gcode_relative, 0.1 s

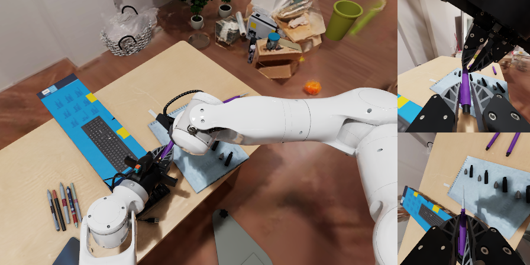R 478 -180 145, 49 -7 -87, -81 -42 -42, 14. L 468 -146 131, 41 -87 -28, -91 -42 0, 16. Camera 155 2 763, 40 -34 -85, -64 -77 0

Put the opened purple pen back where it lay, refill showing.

T1 G91 G1 X0.0 Y0.0 Z0.0 A0.0 B0.0 C0.0 S0.0
T2 G91 G1 X0.0 Y0.0 Z0.0 A0.0 B0.0 C0.0 S36.5
